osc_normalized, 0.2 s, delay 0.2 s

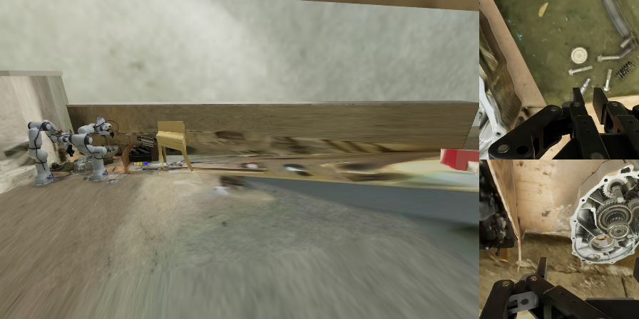R 352 -363 418, 51 -1 -86, 1 100 -1, 88. L 522 241 138, 0 0 -100, 39 92 0, 17. Camera -2819 -1555 1229, 92 -17 -36, -19 -98 0

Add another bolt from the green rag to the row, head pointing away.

[0.000, 0.000, 0.000, 0.000, 0.000, 0.000, -1.00, 0.022, 0.040, -0.070, 0.003, 0.004, -0.015, 0.61]
